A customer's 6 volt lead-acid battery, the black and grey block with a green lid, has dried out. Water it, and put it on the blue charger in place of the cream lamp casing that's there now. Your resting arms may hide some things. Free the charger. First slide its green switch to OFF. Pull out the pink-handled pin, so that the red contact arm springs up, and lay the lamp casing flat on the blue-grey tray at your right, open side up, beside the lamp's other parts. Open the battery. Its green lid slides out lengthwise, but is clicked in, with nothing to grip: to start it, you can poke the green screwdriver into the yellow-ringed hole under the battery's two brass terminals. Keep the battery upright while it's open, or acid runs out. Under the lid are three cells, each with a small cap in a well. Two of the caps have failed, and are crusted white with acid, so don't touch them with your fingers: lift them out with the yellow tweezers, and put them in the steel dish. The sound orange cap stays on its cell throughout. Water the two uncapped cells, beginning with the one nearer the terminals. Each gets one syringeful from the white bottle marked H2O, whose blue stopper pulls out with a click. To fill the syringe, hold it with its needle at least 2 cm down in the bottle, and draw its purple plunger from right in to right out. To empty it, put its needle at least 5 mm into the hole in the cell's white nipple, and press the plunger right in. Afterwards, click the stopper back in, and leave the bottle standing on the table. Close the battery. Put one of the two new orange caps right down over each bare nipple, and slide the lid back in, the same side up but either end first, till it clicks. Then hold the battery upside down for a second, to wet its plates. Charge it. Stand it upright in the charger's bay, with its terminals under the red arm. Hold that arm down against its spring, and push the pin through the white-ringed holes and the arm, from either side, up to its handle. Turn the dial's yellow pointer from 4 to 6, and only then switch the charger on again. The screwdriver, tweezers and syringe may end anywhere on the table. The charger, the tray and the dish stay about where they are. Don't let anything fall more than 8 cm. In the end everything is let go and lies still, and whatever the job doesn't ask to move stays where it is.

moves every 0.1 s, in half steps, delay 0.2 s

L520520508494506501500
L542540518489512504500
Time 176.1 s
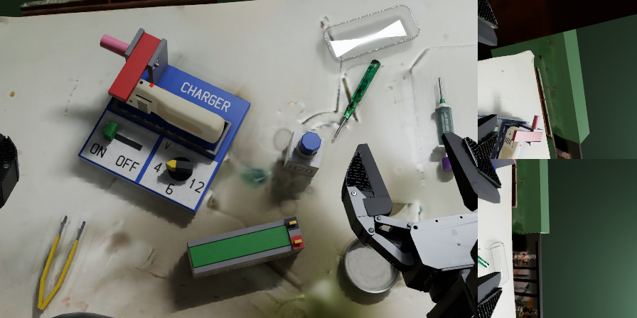C571 R555660312483525595599501517083e575638165 L443662311510556582599498489083e424653192

L534530516491510504500
L536526515493510504460e478502545
L545536520489510504460e477502556
L558548523484516503460
L542530518490512502460
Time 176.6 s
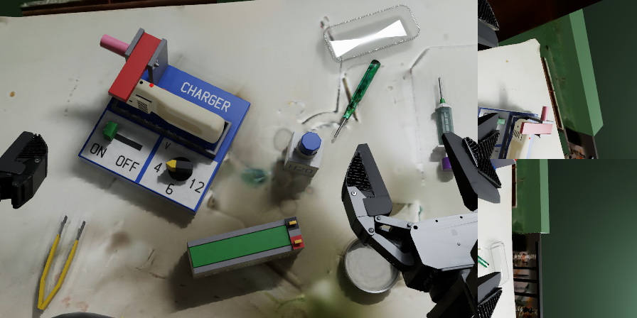C571 R555660312483525595599501517083e575638165 L451670314514563577598500482073e422654201

L540530518491510504471
L549540519487512505481e492500561
L558546523487516505490e488496570
L538532517491512504500
L536536517491510504500
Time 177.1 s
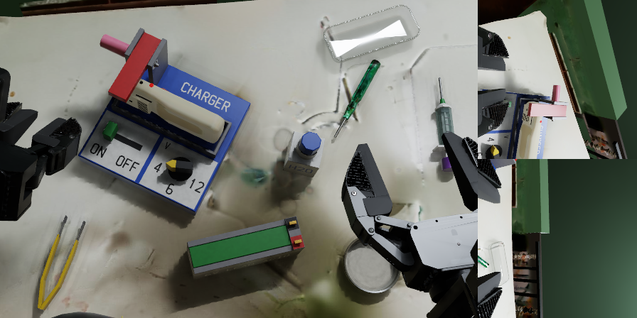C571 R555660312483525595599501517083e575638165 L463680319519572567596501472022e421655215

L538542519488510502500e486488552
L540544516488512502500e479484555
L529536513491510504500
L522522508493508504500
L513520505495506503500e479484527
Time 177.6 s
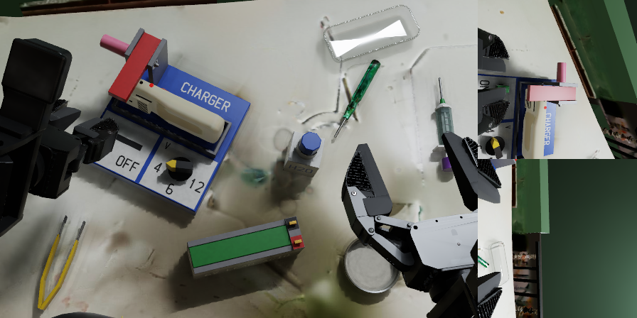C571 R555660312483525595599501517083e575638165 L472690323523578558593500463020e418653227

L509522504496504501500e466480523
L504524501495504503500
L506518501496504501500
L506514501498504500500e477484517
L502516502496504503500e471480518
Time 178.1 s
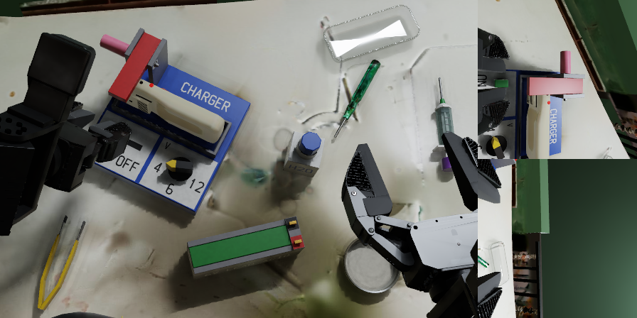C571 R555660312483525595599501517083e575638165 L475695324524581554591500459020e415650233

L502516502496504503500
L505512503
L502510500498502500500
L500506500e488490511
Le487490509
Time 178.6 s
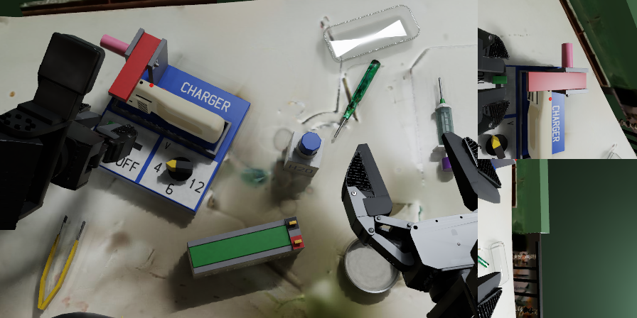C571 R555660312483525595599501517083e575638165 L476698324525582551590500457020e412648236

hold
hold
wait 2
L500514500
L500528500
L497534496
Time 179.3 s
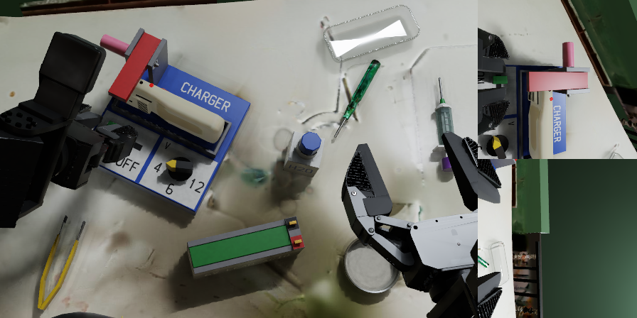C571 R555660312483525595599501517083e575638165 L476699325525582551590499456020e410646237

L499534494
L514522489
L527510482
L529502484
L527500484
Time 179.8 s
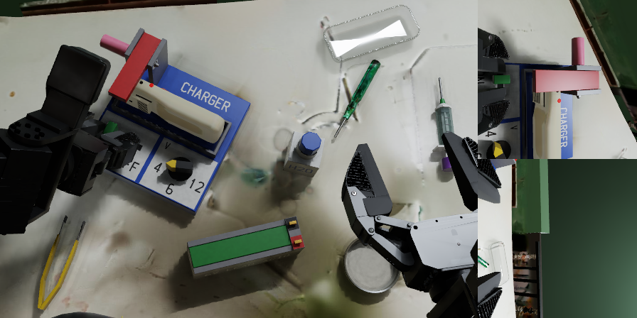C571 R555660312483525595599501517083e575638165 L477705324524582551590500457020e410647236

L527500484
L527500484
L526500487e503500505
L520500488e501498506
L516502491
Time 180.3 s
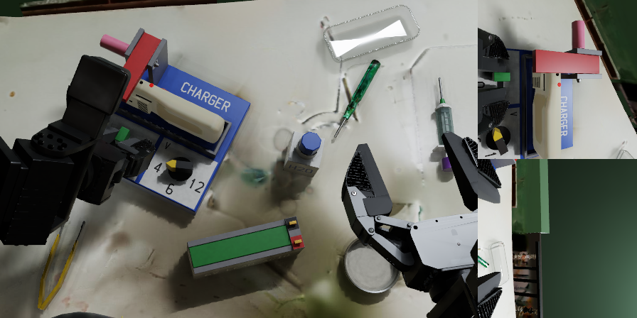C571 R555660312483525595599501517083e575638165 L482705322524582551590500457020e413649235

L514502491
L518500490
L515500493
L511500494
L507500494
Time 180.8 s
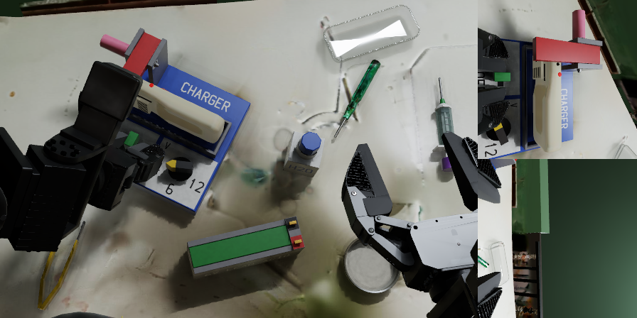C571 R555660312483525595599501517083e575638165 L484705321524582551590500457020e414649235

L507500494
L507500494
L507500494
L507500494
L507500496
L505500497
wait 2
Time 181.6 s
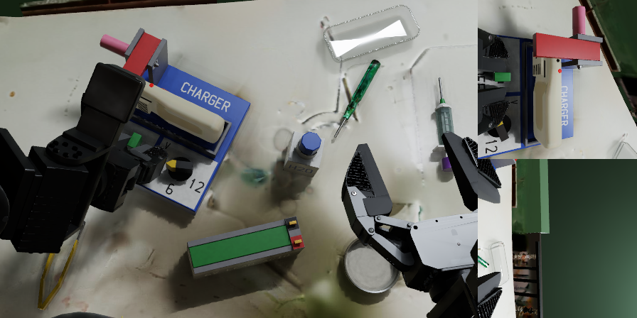C571 R555660312483525595599501517083e575638165 L485705320525582551590500456020e414649236

hold
L498472500
L495444503
L496412513500504500500
L494396522502510502500
L492406530503522504500e473450577
L490424531501532506500e450428588
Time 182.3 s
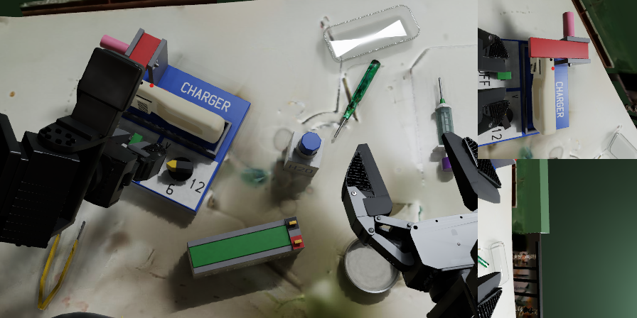C571 R555660312483525595599501517083e575638165 L485694319526584548588499453020e415648240

L480442531500536512508
L484442530500538512508
L484444534502536510506e463410571
L480444541502536510500e454394564
L476448544502536512500
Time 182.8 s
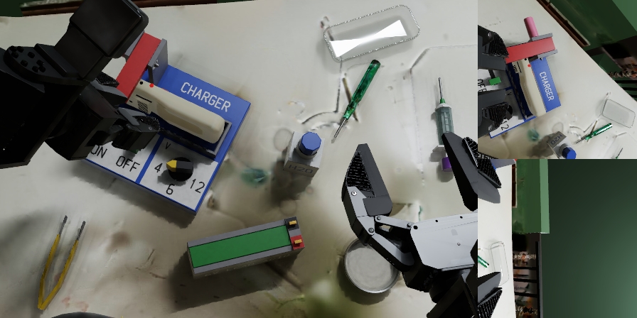C571 R555660312483525595599501517083e575638165 L485678322536586536569501428026e409633258

L481446547504536511500
L479450549504538511500
L478456551505538513500e481378537
L471468561505536513500e496394529
L472476563502536512500
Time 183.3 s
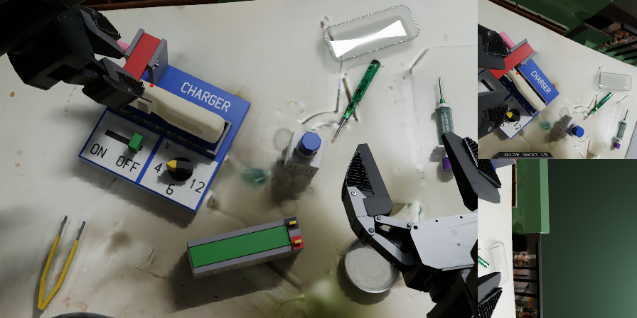C571 R555660312483525595599501517083e575638165 L483666330542589520540503408027e401607270

L470496565502536512500
L478510562502536512500
L481530549500536512500
L484540540500536510500
L486550529500536508500
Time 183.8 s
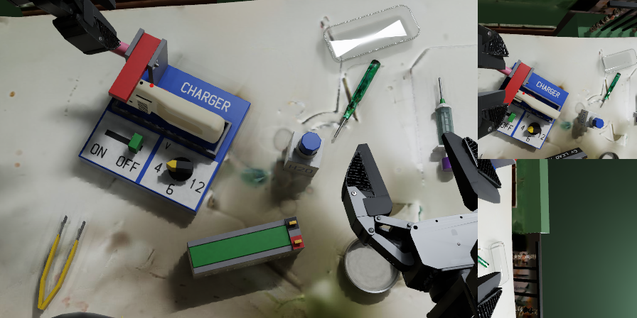C571 R555660312483525595599501517083e575638165 L479665342539592506505504400027e404592277

L488550523500534508500
L493534514499522506500
L494528509499518506500
L494526509501518504500
L493528507501518504500
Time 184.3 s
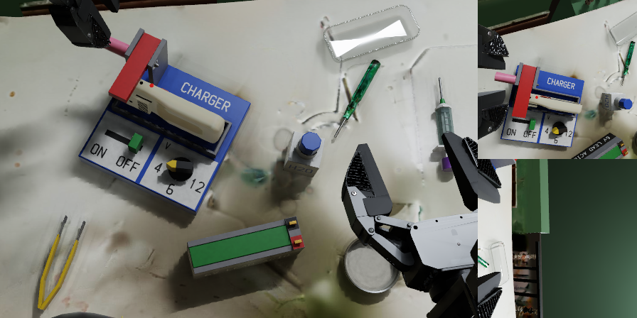C571 R555660312483525595599501517083e575638165 L478675347533594494477502403027e412594281

L493522507499514504500
L495516507501510504500
L497514507501508504500
L495514505500508502500
L497514505500510502500
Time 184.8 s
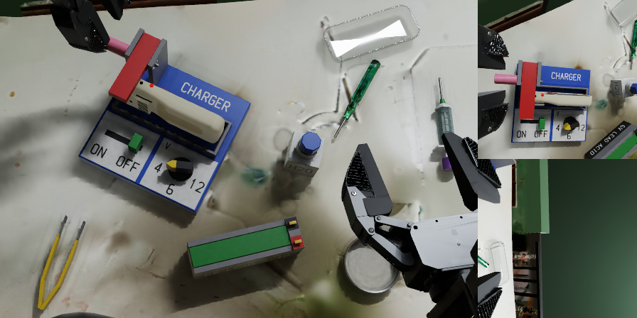C571 R555660312483525595599501517083e575638165 L477680348529595489464500407027e418596283

L495516505500510502500
L497510505500506502500
L495504505
L495500505
L497500505
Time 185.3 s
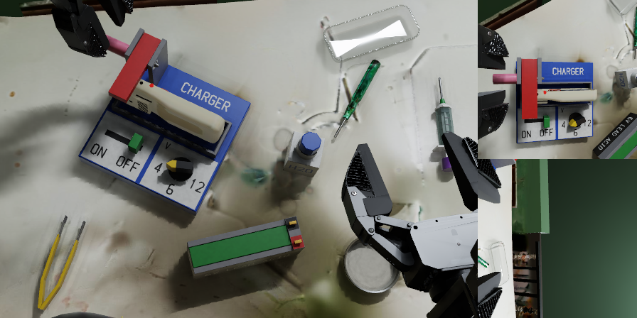C571 R555660312483525595599501517083e575638165 L477683348527595486457499410027e421598284

L497500505
L497500505
L497500505
L497500505
L497498505
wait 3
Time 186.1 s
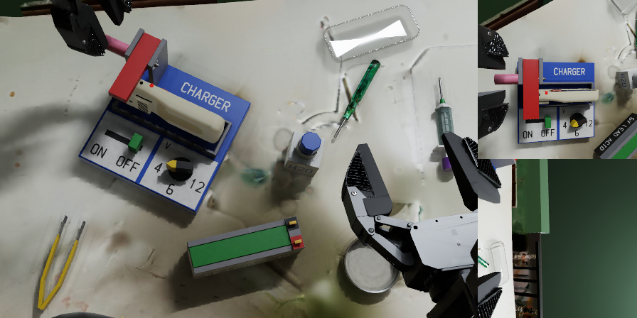C571 R555660312483525595599501517082e575638165 L477683348527595487457499410027e421598284

hold
L502512502
L502524500
L502522498
L500520498
L500518500
L500520498
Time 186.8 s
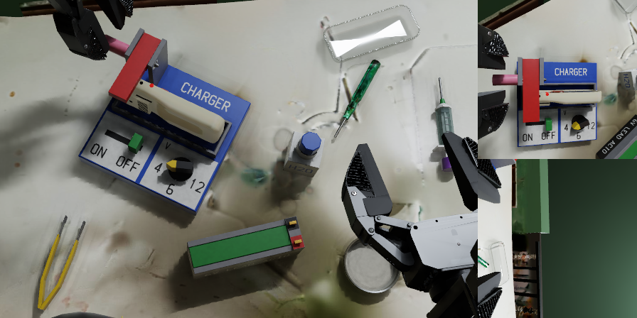C571 R555660312483525595599501517082e575638165 L477687348527595487457500410027e422599284

L500512498
L500512498
L500514500
L500516500
L500516500
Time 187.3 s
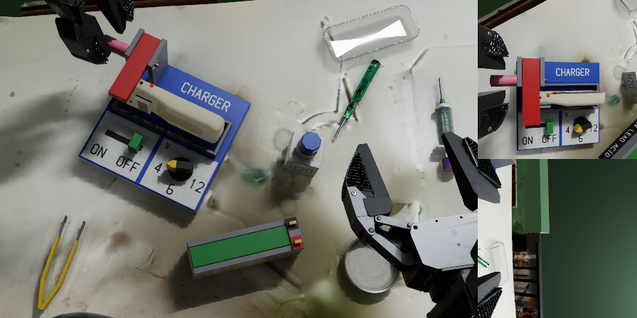C571 R555660312483525595599501517082e575638165 L477690348527595487457500410027e423601284

L500510498500500500480
L500504498500498500480
L500502498500500500484
L500500500500500500492
L500500500500500500492
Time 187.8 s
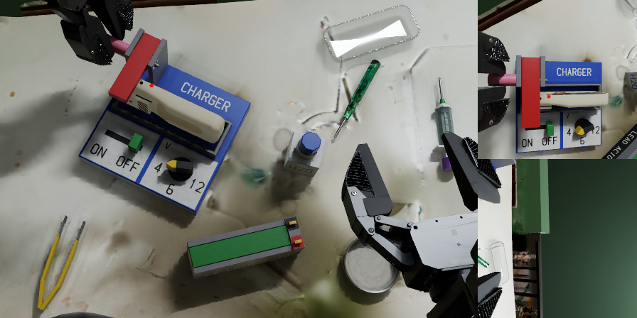C571 R555660312483525595599501517082e575638166 L477692348527595487458500409016e424602284

L500502498500500500492
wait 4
R483508506495494495500 L496500501
R467516511488486492500 L495500503
R447516519485478487500e572526565 L480500510
R437516523483474485500e579532590 L465500517
R429516524482472483500 L453500522
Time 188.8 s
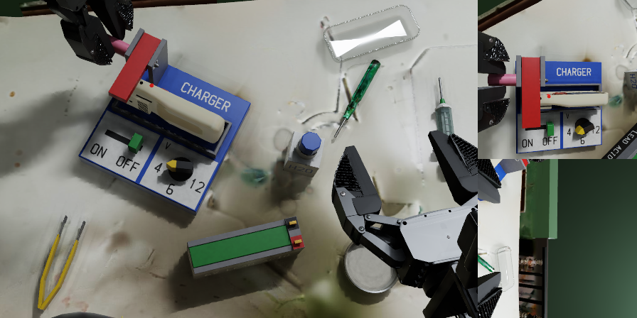C571 R551663313479532592597499523082e578640170 L477692348527595487457500410015e424602284

R430514526482472483500 L455500521
R455502519490482490500 L472500514
R457502519490482490462 L470500514
R442518518483476485462 L469498517
R457506519490484490466 L474498513
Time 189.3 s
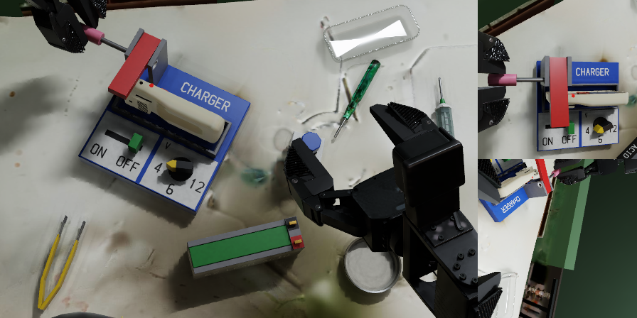C571 R537668318466549580590492543081e590648194 L468692352527595487457500410016e425603284

R455506519490484490478 L468508504503498504490
R442520518483478487494 L457516498504500507490
R456508517490482492500 L461512498501498506490
R467506517492486491500e502492579 L474526483503500505490
R462518512485484489500 L477544466506500509490
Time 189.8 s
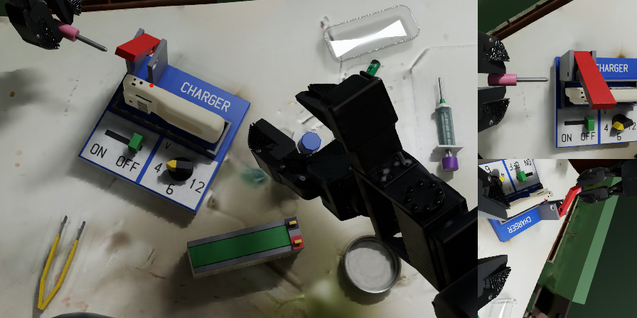C571 R525672321459562567580490559045e590652219 L459694354524596489458500409016e423604284

R459514520487482488500 L469552455504500511490
R447518521485478487500 L480552463502502510490
R439526520480474484500 L489556474502502510490
R467514521489484488500 L495536485
R475516527489486486500 L500526492e503520493
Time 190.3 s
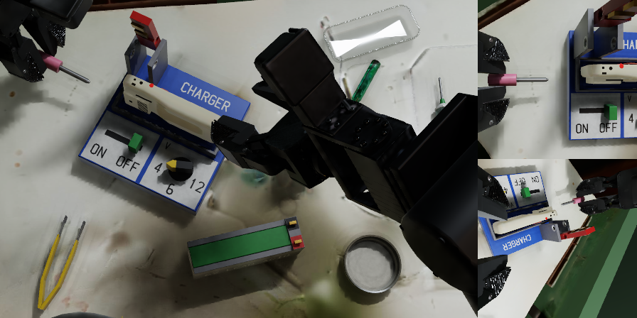C571 R512677324455574550568492573045e588648241 L454705347517598493458500409016e415605280

R456528517483480485500 L502522502e509522496
R467518519489484488500 L504520499
R474520513490486490500 L502506500500498498514
R471524510488486490500 L503498504502498498511
R474522513490488490500e487446558 L500498502502500500509
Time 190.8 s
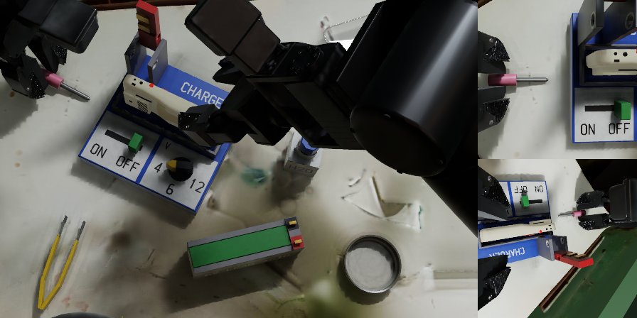C571 R504682328457584534555494583045e586637262 L453711345515599492457499410016e417609279

R480518510492490491500e493448548
R495512513496494493500
R495512507497494495500
R492514502497494496500
R495514503497494496500
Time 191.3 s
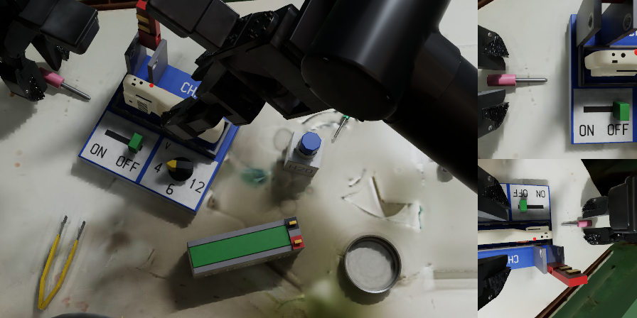C571 R499686330460588524547498588045e583627273 L454711345515599493457500410025e416609279

R496514503495494497500e502466522
R497512505497496496500e501462524
R502514510499496494500
R501510504
R498504500
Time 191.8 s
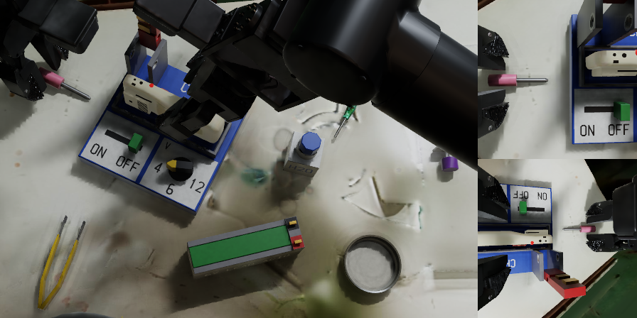C571 R497689330461590519543499590045e582621277 L454711346515599493457500410025e416609279

hold
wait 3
R500514500
R500526500
R499524496498498498500
R499522496e501492504
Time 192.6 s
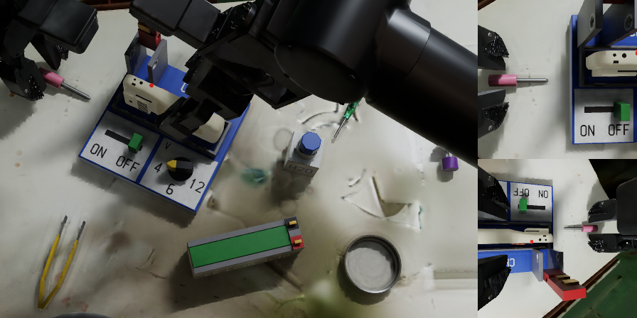C571 R497691331462590519542499591045e582620278 L454711346515599493457500410025e416609279

R498518500
R504518501
R504512501
R502512500
R502514498
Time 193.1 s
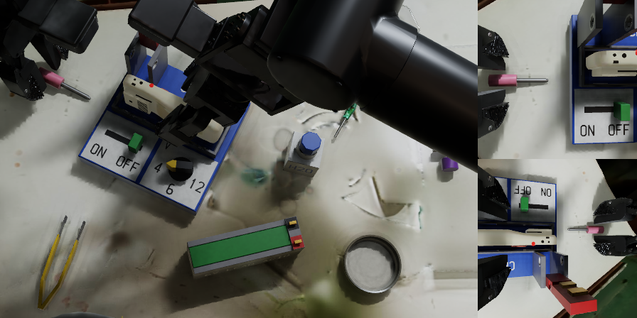C571 R496696330462591518541499591045e581620278 L454711346515599493457500410025e416609279

R501518496
R502516498
R502510498500500500463e505494503
R500504498500500500463e505492503
R502500502500500500470
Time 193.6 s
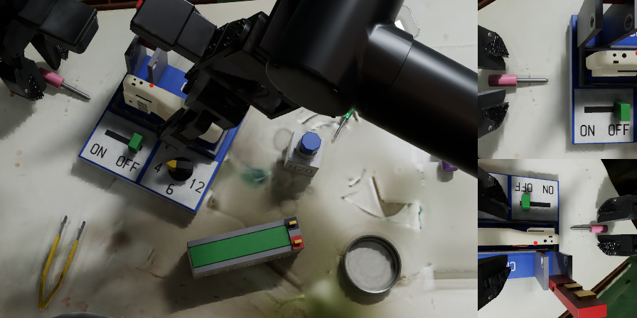C571 R496699330462591518541499591042e581621278 L454711346515599493457500410025e416609279

R502500502500500500488
R500500502500500500488
R500500502500500500487
hold
hold
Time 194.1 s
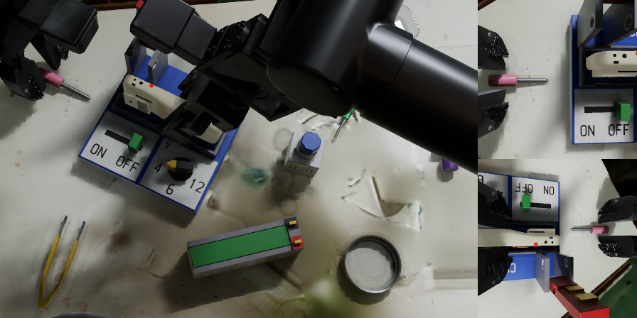C571 R496699330462591518541500591021e582620278 L454711346515599493457500410025e416609279

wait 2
R500482498
R497462495
R499444494502504500490
R502436498505506497490
R524440495507510493490
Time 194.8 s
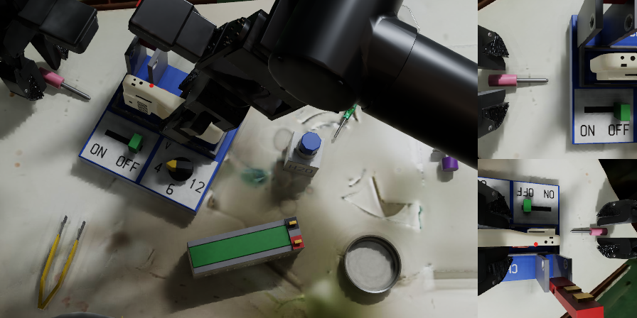C571 R497695329463591518542499591021e582619278 L454711346515599493457500410025e416609279

R541446490506514491490e516494497
R551452490506516491490e522494496
R563462498510516488490
R567472497510516490490
R569482490506514491490
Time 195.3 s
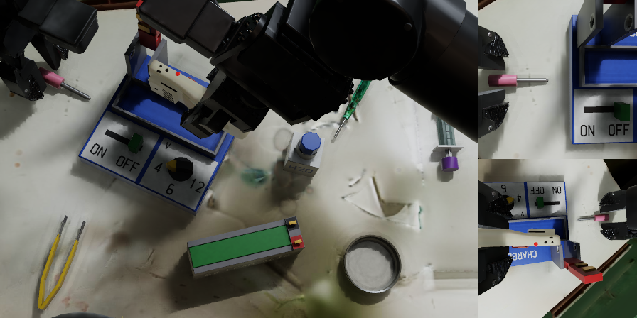C571 R506683327474593527551490585021e585618278 L454711346515599493457500410025e416609279

R548486494505510493490e540470496
R548490494506510491490e547458499
R564490493508512488490
R576492491507514486490
R550492494506510491490
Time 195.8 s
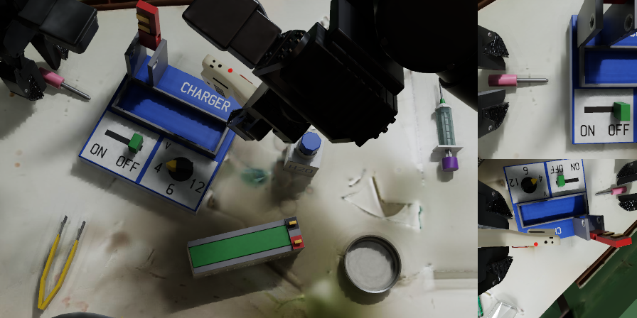C571 R521679325485593534560481578021e594615275 L454711346515599493457500410025e416609279

R545494493507510493490e537466491
R559494490506514491490e544462485
R578494490507514486490
R547498491504508491490
R547500491507510493490 L500484500
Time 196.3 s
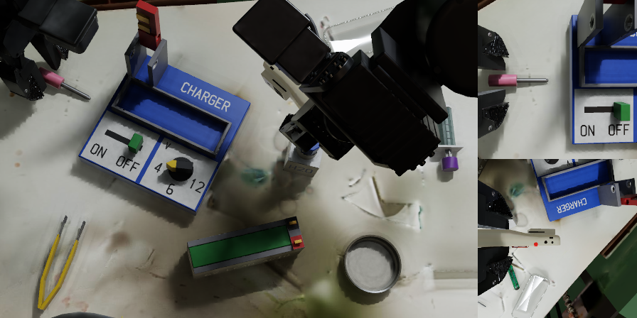C571 R537677324499591541567470568021e604608271 L454711346515599493457500410025e416608279

R559500490506514491490e534478479 L502470500500498498500
R575504487505516487490e538474474 L504460499
R549500492506508491490 L504472497
R547502491506508491490 L517474482499494494500
R559504488506512491490 L531472463496488493500
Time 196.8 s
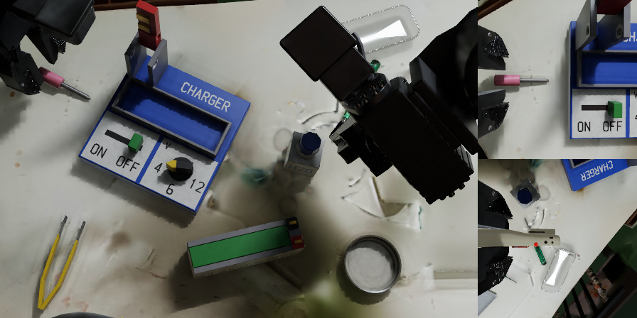C571 R553677322512588545571460559021e611604266 L454706346515599494458501409025e413606278

R573508485506516489490 L540468457498486490500
R549506490504510491490e521482482 L531476471500492492500
R547506491504510491490e519480484 L530482465498492492534
R562504492506512489490 L540484453498488490534
R575508489508516488490 L550482443498486488527
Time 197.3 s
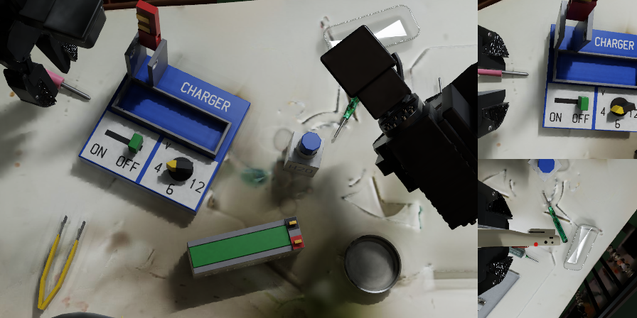C571 R567678320524584548573452549021e617602260 L460700339522597495467502406029e405603275

R549508490505510493490 L534490458498490492511
R549510488504510491490 L534492458498492492500
R559510490506514489490 L541492451498488490500
R573516485505516487490 L549492439496486489500
R549512488504510491490 L534494456496492493500e489518484
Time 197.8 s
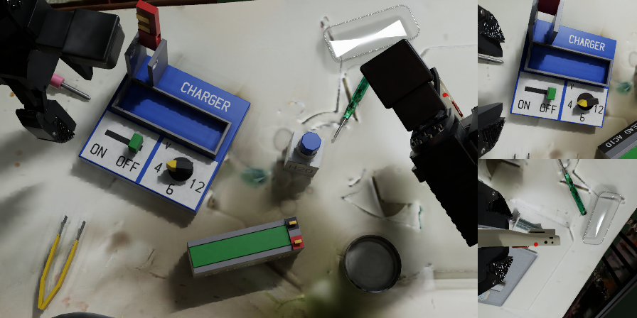C571 R582680318537579549573442537021e621601255 L469696329530596498478504403059e400603271

R549514490505510493490 L534496456496492493500e491522484
R559516490506514491490e511492484 L541496451498486490500
R573522485505516487490e511494482 L551496439498486488500
R551514490504510491490 L534496456496492491500
R549516492504512491490 L534498456496492491500
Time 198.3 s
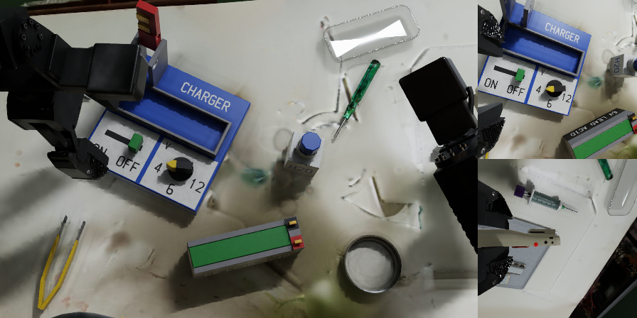C571 R597683316550572548571434525021e624601249 L479694317537593501489505401059e397607267

R559524490506514489490 L539498451498486490500
R571530486507516486490 L552498434496486489500
R548522486504512491490 L536500454496492493500
R545528489502512491490 L536502454496492493500
R552536494506514489490 L545502448498486490500
